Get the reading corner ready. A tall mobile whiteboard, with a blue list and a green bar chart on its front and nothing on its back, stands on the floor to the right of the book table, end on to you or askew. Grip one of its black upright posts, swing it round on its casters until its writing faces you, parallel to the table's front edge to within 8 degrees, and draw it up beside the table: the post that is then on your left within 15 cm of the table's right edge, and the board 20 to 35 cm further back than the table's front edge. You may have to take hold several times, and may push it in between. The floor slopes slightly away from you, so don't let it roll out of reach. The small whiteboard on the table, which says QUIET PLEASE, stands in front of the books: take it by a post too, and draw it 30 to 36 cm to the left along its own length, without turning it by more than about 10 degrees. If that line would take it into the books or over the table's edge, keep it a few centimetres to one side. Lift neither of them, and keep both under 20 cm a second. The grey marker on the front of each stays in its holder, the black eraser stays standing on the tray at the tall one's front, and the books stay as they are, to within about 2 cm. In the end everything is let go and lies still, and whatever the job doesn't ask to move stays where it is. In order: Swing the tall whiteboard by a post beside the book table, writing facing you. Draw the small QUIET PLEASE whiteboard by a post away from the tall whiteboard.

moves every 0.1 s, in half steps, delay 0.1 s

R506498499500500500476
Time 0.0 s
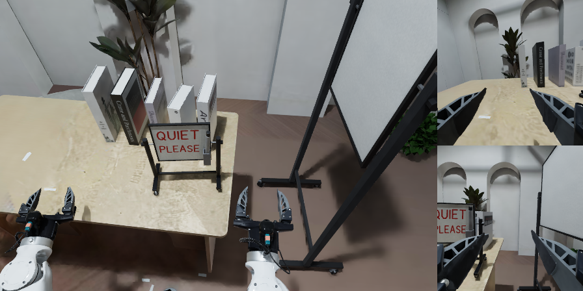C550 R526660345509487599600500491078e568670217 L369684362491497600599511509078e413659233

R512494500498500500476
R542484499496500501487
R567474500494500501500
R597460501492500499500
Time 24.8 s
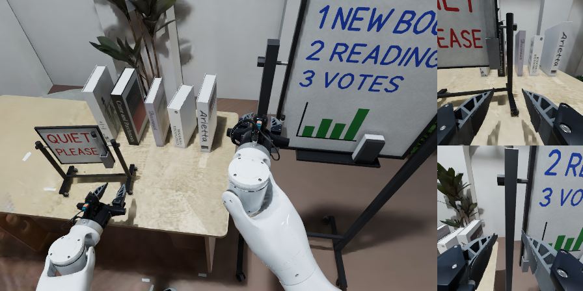C550 R526625381524517595597500475044e550656265 L412692370514520597599500486050e420663231

hold
hold
hold
hold
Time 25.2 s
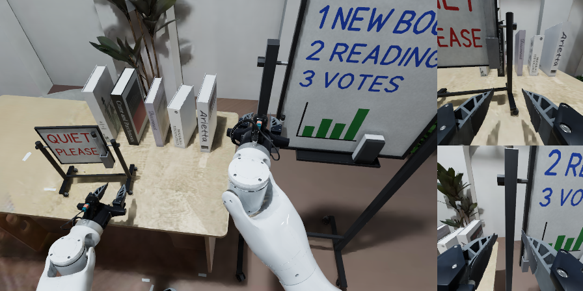C550 R526625381524517595597500475044e550656265 L412692369514520597599500486050e420663231

hold
hold
hold
hold
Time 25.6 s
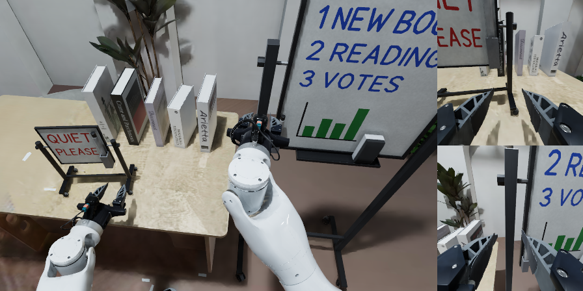C550 R526625381524517595597500475044e550656265 L412692369514520597599500486050e420663231

hold
hold
hold
hold
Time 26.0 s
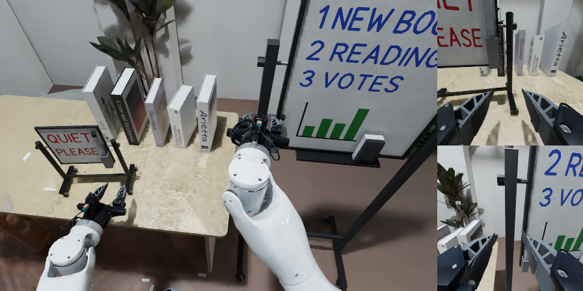C550 R526625381524517595597500475044e550656265 L412692369514520597599500486050e420663231

done
